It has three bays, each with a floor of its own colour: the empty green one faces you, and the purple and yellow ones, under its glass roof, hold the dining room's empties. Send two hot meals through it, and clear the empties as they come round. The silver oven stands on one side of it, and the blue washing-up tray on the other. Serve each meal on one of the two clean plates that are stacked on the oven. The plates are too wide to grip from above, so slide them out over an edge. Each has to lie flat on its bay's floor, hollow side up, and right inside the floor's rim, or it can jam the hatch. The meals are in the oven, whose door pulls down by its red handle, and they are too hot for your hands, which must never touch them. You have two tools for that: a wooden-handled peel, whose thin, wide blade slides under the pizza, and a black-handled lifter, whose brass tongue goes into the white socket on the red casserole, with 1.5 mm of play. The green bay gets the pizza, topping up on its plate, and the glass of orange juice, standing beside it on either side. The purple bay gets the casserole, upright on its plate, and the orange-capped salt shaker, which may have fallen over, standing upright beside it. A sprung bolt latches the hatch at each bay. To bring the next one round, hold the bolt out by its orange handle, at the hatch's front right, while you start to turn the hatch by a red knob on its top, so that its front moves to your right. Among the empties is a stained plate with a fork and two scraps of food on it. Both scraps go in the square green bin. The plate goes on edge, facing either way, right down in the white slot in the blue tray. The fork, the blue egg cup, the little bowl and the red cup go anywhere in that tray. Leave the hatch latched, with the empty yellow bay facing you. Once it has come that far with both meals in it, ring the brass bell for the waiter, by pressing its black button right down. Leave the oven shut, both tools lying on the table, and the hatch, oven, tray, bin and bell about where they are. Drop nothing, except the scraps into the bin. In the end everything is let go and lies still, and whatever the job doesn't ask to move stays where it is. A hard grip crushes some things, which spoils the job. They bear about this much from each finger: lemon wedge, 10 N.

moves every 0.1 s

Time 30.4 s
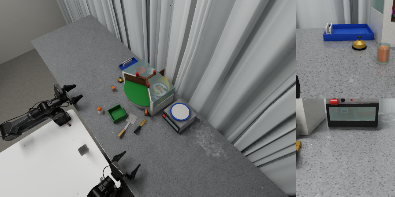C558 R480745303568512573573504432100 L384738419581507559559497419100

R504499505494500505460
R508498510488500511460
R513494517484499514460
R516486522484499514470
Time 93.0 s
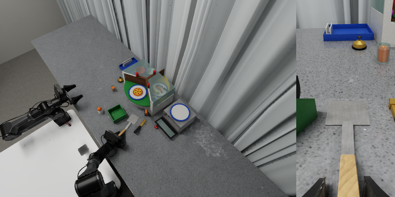C558 R461762346549542576584499446030 L384738419581507559559497419100

R502496500
R502497500
R501498500
hold
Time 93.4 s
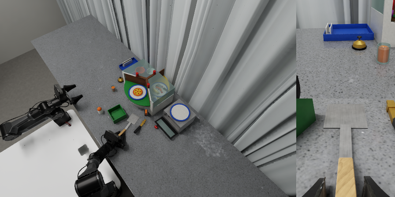C558 R461761346550541576584498446030 L384738419581507559559497419100

hold
hold
hold
hold
R497487499500499501500 L506501502496501506460
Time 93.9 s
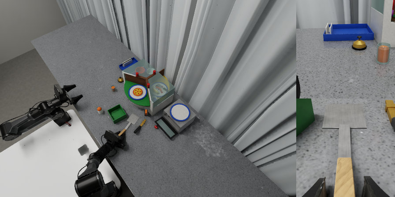C558 R462761346550541576584499445030 L384739419580508559559497419093

R493475497500497502500 L512502503492502512460
R494471497502494505500 L518500504489503516470
R495475497503491508500 L522492504489504516490
R500478497506489512500 L527491506490505516500
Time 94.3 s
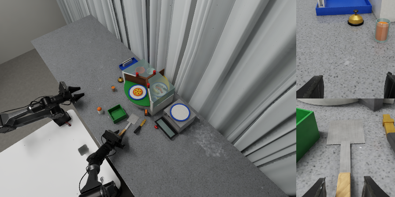C558 R462752344546540580585508447030 L389742421578532554557498418057

R505479497508488514500 L529493506490505516500
R510478494506489511519 L534494507490505516500
R513477492505491509519 L537494508490505516500
R516475491501493505510 L540494509491504515500
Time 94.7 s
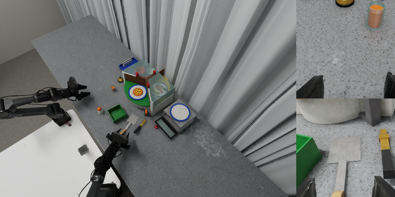C558 R469744341536537586586523454048 L400744423572554544553499415057

R518472492499496503500 L541493509491504514500
R516474495498497502500 L536493508493503511500
R517473495496498500500 L535492508495503509500
R519471494494499499500 L536491507495503508500
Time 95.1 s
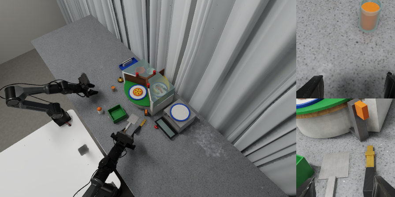C558 R476735339536538585586523454049 L412746427563569536551499414057

R520468493492500498500 L539490508495503507500
R512478495494500501500 L527489504497502504500
R515480493492502501500 L522489503498502502500
R519476492491503500500 L520489503498501502500
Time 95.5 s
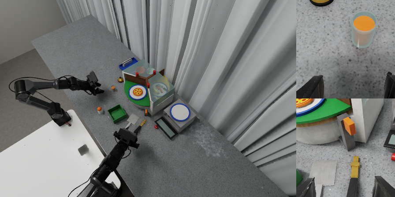C558 R482726337538543582587515452049 L422747430558575532549499413057

R524472492490504500500 L522489504498501501500
R518481494493503501500 L516487501
R513487496493502501500 L517488501499501500500
R509490497494502502500 L519489502499502500500
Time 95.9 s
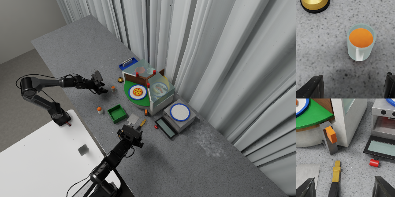C558 R488719334542549576585507448049 L428749431556578529548499412057

R509489498494502501500 L520489502499502500500
R507492498496502502500 L516487501
R507493498496502502500 L509484499
R507493498496502502500 L504482498
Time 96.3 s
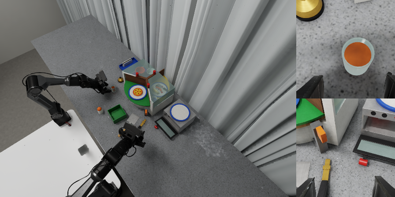C558 R491716333544554572584502447049 L432751433554579528547498412057

R507493498497502502500 L501480497
R506493498498502502500 L501480496
R506494498498502502500 L501480497
R506494498498502502500 L501480497
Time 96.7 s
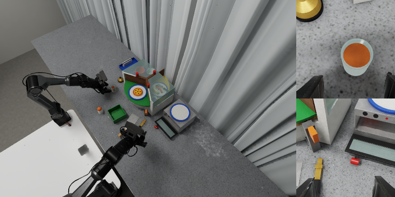C558 R493714332546556569583499445049 L433750432554579528547498412057

R505495498498502502500 L500482497
R503496499 L500487498
R501497501 L500492499
R500498502 L500497500
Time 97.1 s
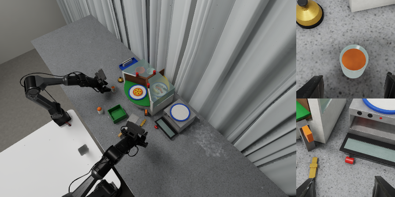C558 R495713331547557567583497444049 L433747432556578528547498412057

R499499502
R499499502
R499498502
R499498502
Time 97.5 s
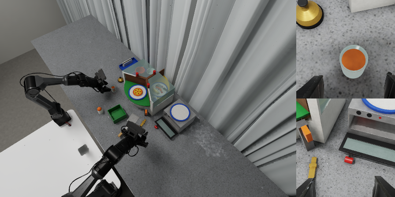C558 R495713331547558567583497444049 L433747432556578528547498412057

R498499502
R498500502
hold
hold
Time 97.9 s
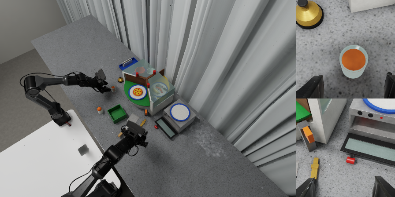C558 R495712331547558567582499443049 L433747432556578528547498412057

hold
hold
L507508503
L512514506
L513516506
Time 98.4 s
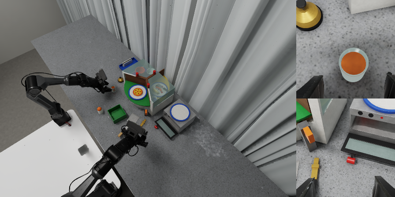C558 R495713331547558567582499443049 L434748433557578528547498412057

L514517506
L513514506
L512513505
L510511504
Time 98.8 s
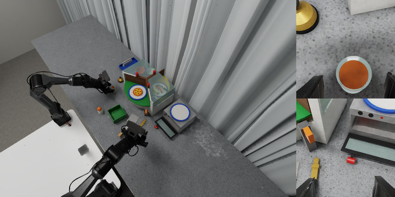C558 R495713331547558567582499443049 L437753434556578528547497412057

L507507503
L507505503
L507505503
L507506503
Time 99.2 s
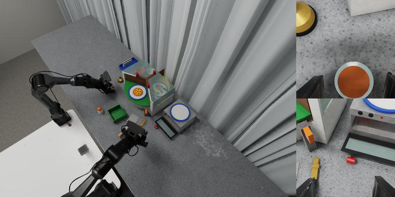C558 R495713331547558567582499443049 L439755435556578528547497412057

L506507503
L506507503
L505505502
L503503502
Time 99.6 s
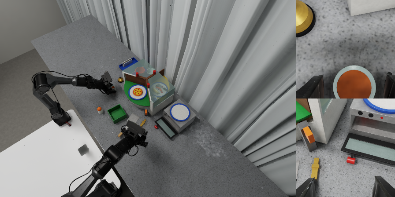C558 R495713331547558567582499443049 L440757435556578527547497412057

L502501501
L502501501
L502501501500500500467
L502501501500500500467
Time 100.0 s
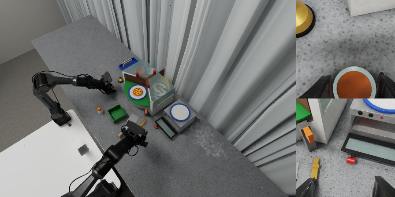C558 R495713331547558567582499443049 L440757435556578528547497412037

L502500501500500501481
L501500500500500500494
L500500500500500500493
L500500499500500500493
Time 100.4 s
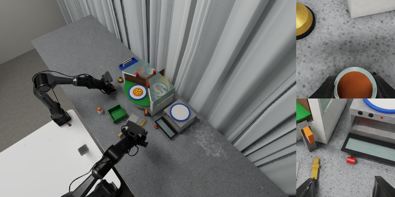C558 R495713331547558567582499443049 L441757436556578528547497412031

hold
hold
hold
hold
L500489500
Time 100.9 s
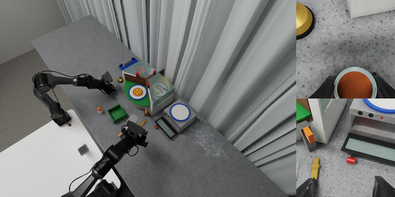C558 R495713331547558567582499443049 L441757436556578528547497412031

L500477500
L504459494501502500490
L509444488501504499490
L516436481501506499504
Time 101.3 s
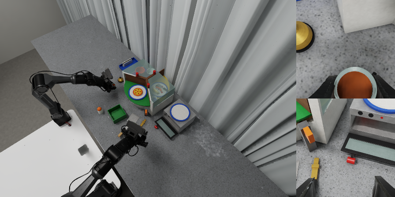C558 R495713331547558567582499443049 L443746434556578527545498411031

L519435479501507499500
L526439477500508499490
L531443477500509499490
L536459485500508499504
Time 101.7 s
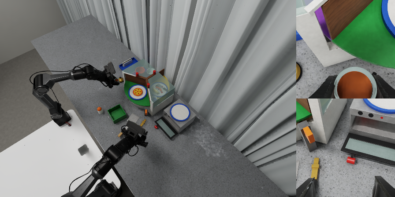C558 R495713331547558567582499443049 L454725427560577523538498407031

L538474493500506500500
L533485499500504500490
L529496503
L525501505500502499504
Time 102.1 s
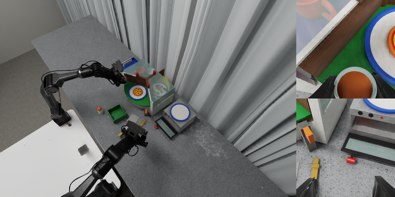C558 R495713331547558567582499443049 L465723427560577521534498406031

L516500503
L509502502500501499490
L506502501
L504498500501501497504
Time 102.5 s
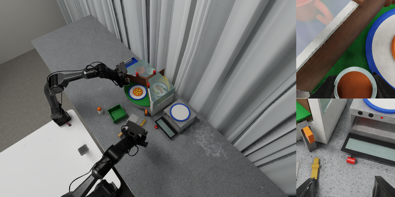C558 R495713331547558567582499443049 L469728428559579520534498406031

L503498500501501496500
L501500499500501497490
L500501499
L500499499500501498504
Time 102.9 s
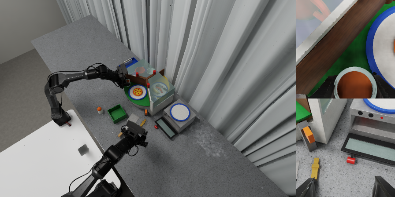C558 R495713331547558567582499443049 L470731428559579520534498406031

L500499499
L500499500500500498490
L500499500
L500499499500500498504
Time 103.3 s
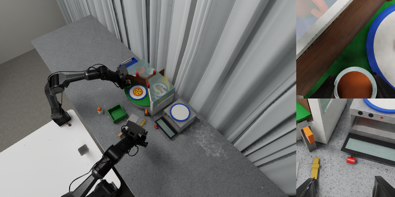C558 R495713331547558567582499443049 L470732428559578520534498406031

L499499499
L498499499499500499490
L497499498
L497499498499500500504
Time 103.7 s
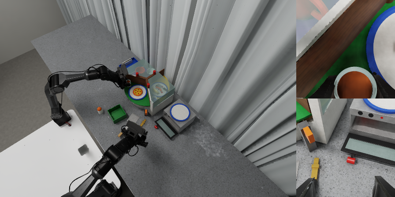C558 R495713331547558567582499443049 L470732428560578520533498406031

L497499499
L497499499500500500490
L497499499
L497499499500500500504
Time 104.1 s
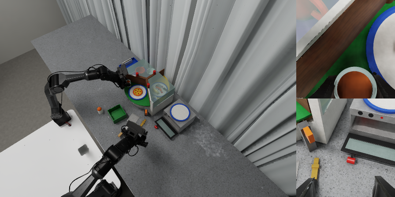C558 R495713331547558567582499443049 L470732428560577520533498406031

L497499499
L497499499500500501490
L498499499
L498499499500500500504
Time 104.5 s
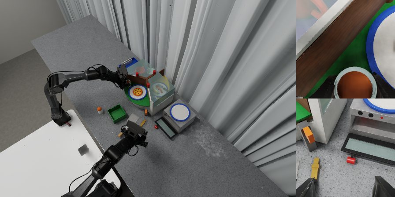C558 R495713331547558567582499443049 L470732428560577520533498406031

hold
L499499499499500500490
hold
L501499500500500500514
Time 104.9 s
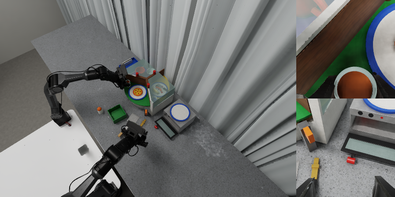C558 R495713331547558567582499443049 L469732428560578520533498406032

L501499500500500500513
L501499501500500500509
L503497501
L503497501
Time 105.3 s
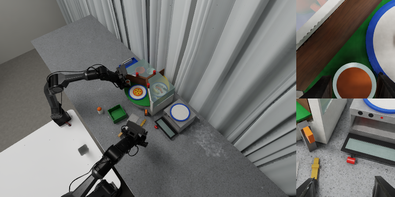C558 R495713331547558567582499443049 L469732428559579519534498406042

L503497501
L503498501
L502499501
hold
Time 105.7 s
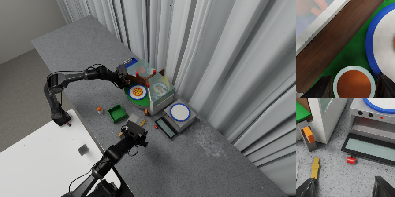C558 R495713331547558567582499443049 L469731428559578519534498406042

hold
hold
hold
hold
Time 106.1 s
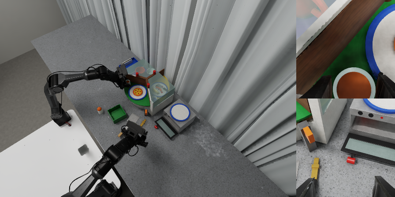C558 R495713331547558567582499443049 L470731428560578519533498406042

hold
R501508512497493501485 L495493499
R501516525494487502485 L490486497
R500517526493486502491 L489484497
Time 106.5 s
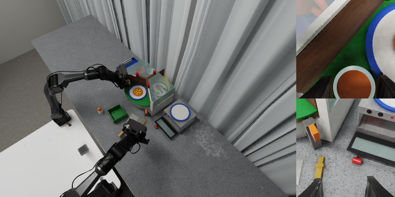C558 R495716336540561568587499450035 L469731428559578519534498406042

R499515524494487502500 L488476496501501498500
R498512521496488502500 L489470496501501495500
R498512522497487502500 L496466497503502488500
R497512522498487503500 L503466499505502482500
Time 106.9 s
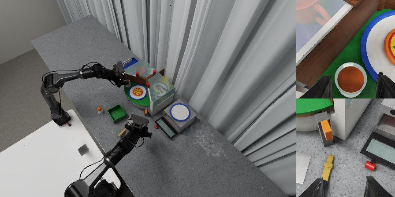C558 R496721345530566569593498462034 L467723426565573520532497405042

R496512523498486503500 L511467501507502478500
R494511523499485503500 L516467504507502475500
R493510524500485502500 L519465506508501474500
R492509524501485503500 L521463507508501473500
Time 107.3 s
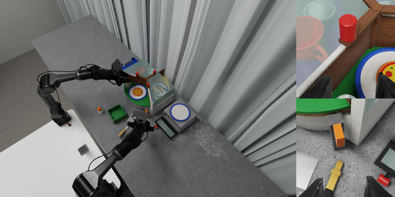C558 R498727353518568571597499476034 L472715427581554523529497404042

R495509523502486502500 L519465508508500476500
R496508521502488501500 L515468508507500480500
R497505518502490501500 L511473507506499483500
R496499511503493501500 L507482506504499489500
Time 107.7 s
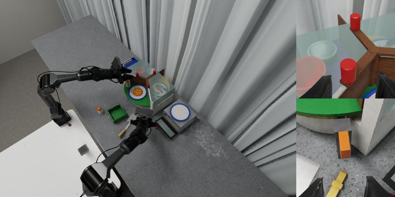C558 R500733361510569572599499487034 L477707428590536525528497404042

R495496509503494501500 L504489505502499493500
R495494508504495501500 L502494503501499496500
R495494507504495501500 L501495503501499497500
R495494506504495501500 L501495503
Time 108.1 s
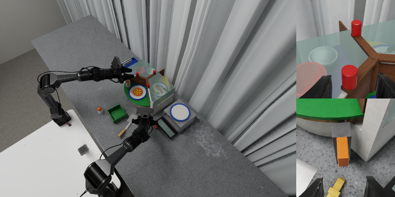C558 R501735364508568573600498491034 L477706429591533526528497404042

R494493506504496501500 L501495503
R494492506504496501500 L501496502
R494491506504496501500 L501497502
R492490504503496502500
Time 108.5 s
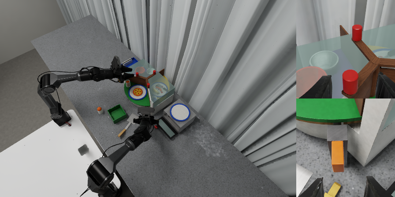C558 R502737366507568573600497492034 L477705429591531526528497404042

R491489502503496502500
R489487500503497502500
R488487499503497502500
R488486499504497502500
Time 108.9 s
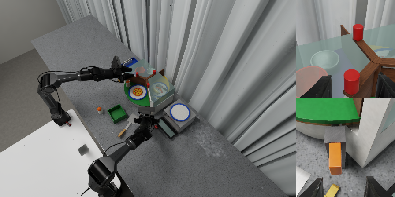C558 R503738367507568573600497493034 L477705429591531526529497404042

R488486499503497502500
R489488498503497502500
R491491498502498502500
R495495498
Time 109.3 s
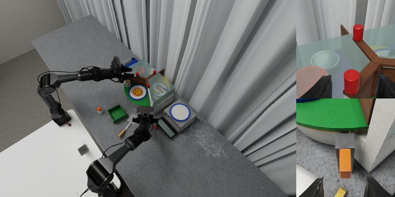C558 R501735367505566575600499495034 L477705429591531526529497404042

R498499499
hold
hold
hold
R501509509 L509505503
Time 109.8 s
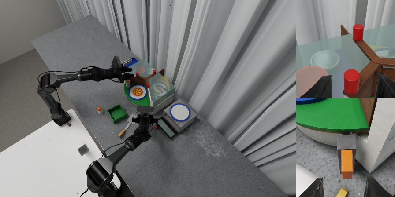C558 R500734367504565576600499495034 L478705429591531526529497404042

R501515516 L516510505
R502517519 L517512506
R502515520 L515511505
R502512518 L513507504
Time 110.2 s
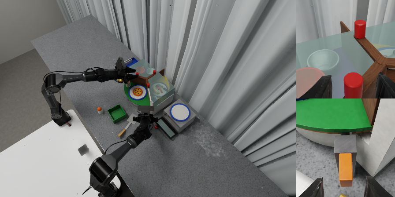C558 R501739371504566575600501495034 L483710431591532526529498404042

R501507514501500498500 L508502502
R501505511 L506501502
R502504510 L505502501
R502503508 L503500501
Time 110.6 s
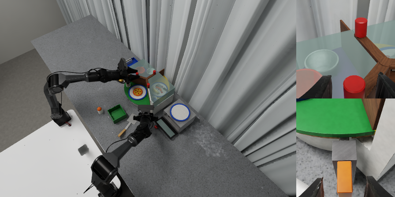C558 R501742373504566575600500495034 L486712432591532526529498404042

R501502506 L501498500
R500500505 L500495500
R500499505 L499495499
R500499504 L499495499
